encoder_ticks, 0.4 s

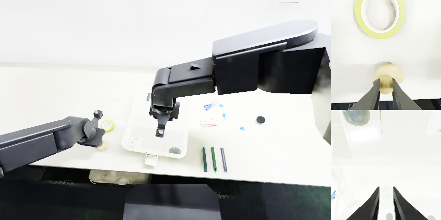R joints -69 1 109 -76 14 67 10, 501 33 118, 12 0 -99, 16 99 1, 20. L joints 30 -52 -75 92 72 31 -53, 421 317 42, 0 0 -100, -16 -99 0, 17. Torso joints 25. Base. Camera 219 25 645, 52 1 -86, 0 -100 -1
1262,2059,3283,1181,2208,2809,2157,20,2390,1452,1192,3099,2863,2401,1443,17,25,0,0,2048

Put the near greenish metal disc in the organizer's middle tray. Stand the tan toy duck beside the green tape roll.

1271,2054,3296,1200,2222,2795,2143,8,2390,1452,1192,3094,2863,2400,1444,13,25,0,0,2048
